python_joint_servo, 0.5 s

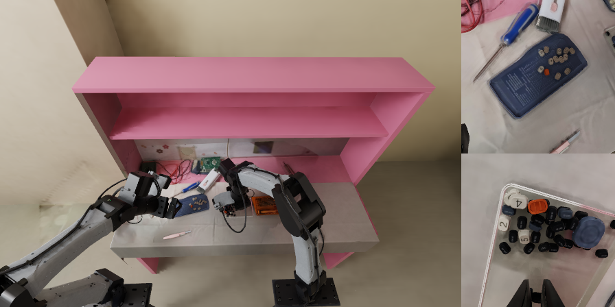R joints 34 115 80 -53 0 -75, 309 -97 37, 3 2 -100, 94 34 3, 10. L joints -26 65 46 -33 5 -8, 269 161 152, 50 -35 -79, -38 -91 16, 98. Camera -127 -44 873, 65 -3 -76, -3 -100 2
right.servo_j([0.601, 2.005, 1.401, -0.933, -0.001, -1.316])
right.gripper.move(0.010)
left.servo_j([-0.458, 1.140, 0.796, -0.577, 0.087, -0.142])
left.gripper.move(0.098)

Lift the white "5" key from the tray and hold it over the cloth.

right.servo_j([0.591, 2.038, 1.375, -0.918, 0.003, -1.326])
right.gripper.move(0.025)
